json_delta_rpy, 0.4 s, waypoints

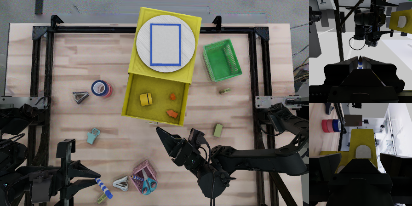R -45 -20 179, 67 74 -1, 0 1 100, 79. L -156 147 253, -1 -100 0, 100 -1 -1, 9. Camera 1 3 699, 8 -2 -100, 0 -100 2

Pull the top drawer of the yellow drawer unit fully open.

{"right": {"position": {"x": -0.3, "y": 1.4, "z": 1.7}, "rotation": {"roll": 0.3, "pitch": 0.2, "yaw": 0.0}, "grip": 0.97}, "left": {"position": {"x": 0.1, "y": 0.0, "z": -0.2}, "grip": 0.00}}
